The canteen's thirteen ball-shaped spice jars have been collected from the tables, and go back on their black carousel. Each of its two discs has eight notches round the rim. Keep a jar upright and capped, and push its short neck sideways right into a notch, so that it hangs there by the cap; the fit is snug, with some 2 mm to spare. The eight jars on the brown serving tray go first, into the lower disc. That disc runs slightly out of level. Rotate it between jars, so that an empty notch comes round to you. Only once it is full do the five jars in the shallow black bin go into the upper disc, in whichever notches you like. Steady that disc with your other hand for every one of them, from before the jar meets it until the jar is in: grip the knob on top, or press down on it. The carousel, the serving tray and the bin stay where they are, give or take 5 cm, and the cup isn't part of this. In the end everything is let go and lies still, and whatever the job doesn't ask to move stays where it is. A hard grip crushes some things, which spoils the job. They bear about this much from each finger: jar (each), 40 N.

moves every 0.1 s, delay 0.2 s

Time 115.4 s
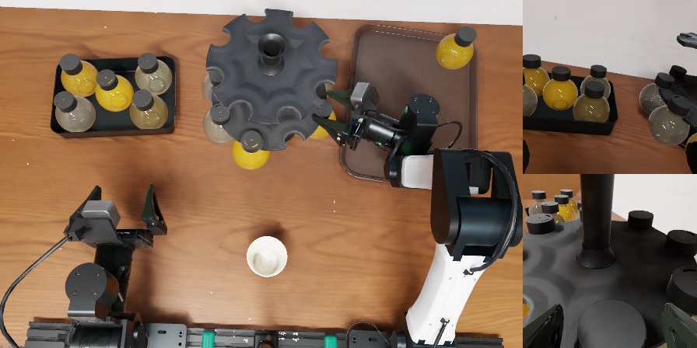C571 R529700352413510547547496588060 L439682304502508600599483500093

R540501502494519499500
R541508508493519499500
R544510510492520500500
R546508514493521500500
R546507517494521500500
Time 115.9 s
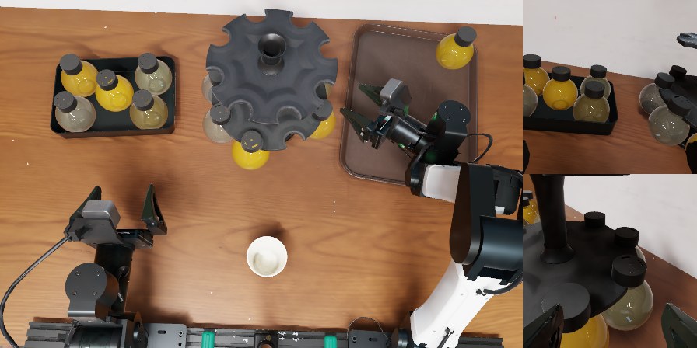C571 R542695354423511563563494578060 L439682304502508600599483500093

R547506520494521499500
R548505523495521499500
R549507523495521499500
R549511523494521500500
R550516522493522501500
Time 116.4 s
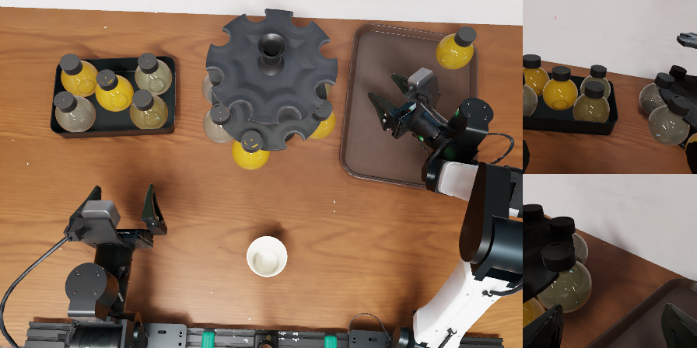C571 R558695361439514578579496562060 L439682304502508600599483500093

R550520522492522501500
R551520521492522501500
R552519521492522501500
R552518521492522502500
R552519521493523502500
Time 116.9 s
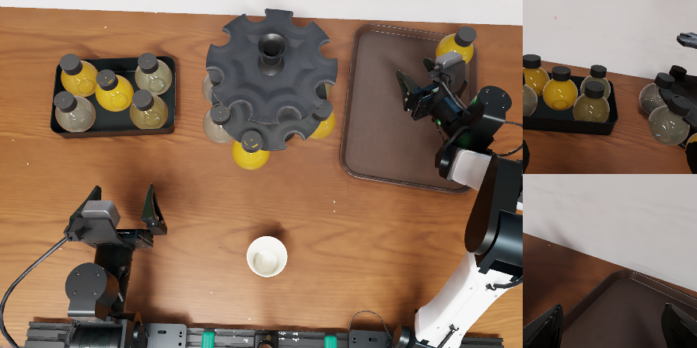C571 R573694371459516590590496542060 L439682304502508600599483500093

R552519520493523502500
R553521519492523502500
R551521517492522502500
R542519510494517501500
R537519507494515501500
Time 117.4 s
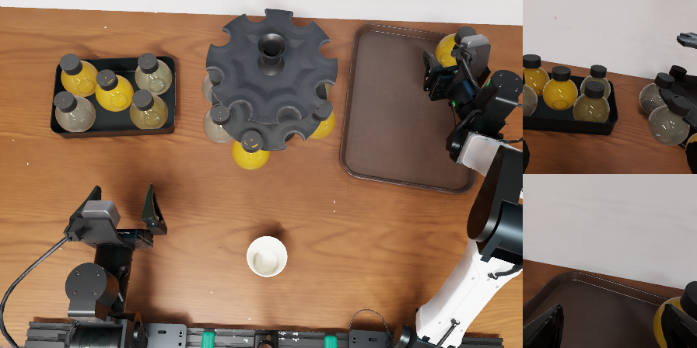C571 R591694382482519597598498518060 L439682304502508600599483500093

R533521505494514502500
R532521505494513502500
R529521503493512502500
R527521501494511502500
R525519500495509502500
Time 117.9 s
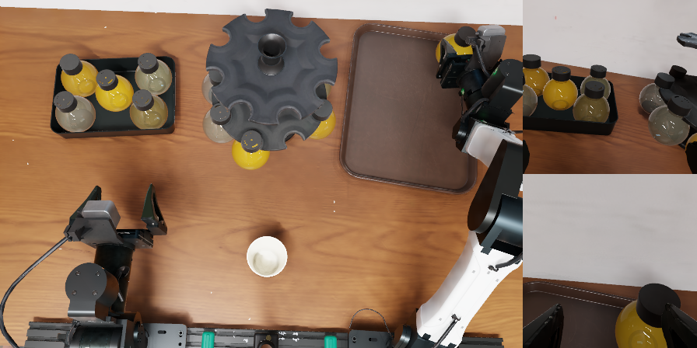C571 R600694388496520598600499504060 L439682304502508600599483500093

R523520499494509502500
R522521498494508502500
R521520498494508501500
R521521498494508501500
R519521497495507501500
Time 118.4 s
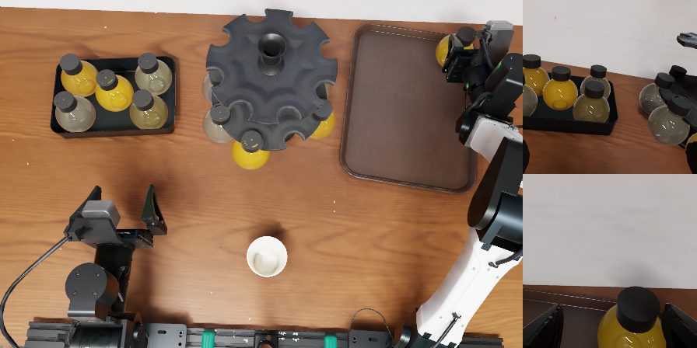C571 R605694390502521598600499498060 L439682304502508600599483500093

R516521495495506502500
R515522494495505502500
R514520494495504502500
R513520494495504501500
R513519494495504501500
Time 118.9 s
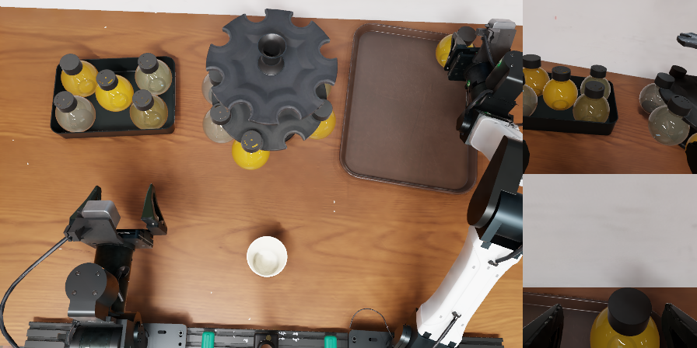C571 R606694391505521598600499495060 L439682304502508600599483500093

R510518494495503501500
R506513496497502501500
R502508497
R499505498
R499504498
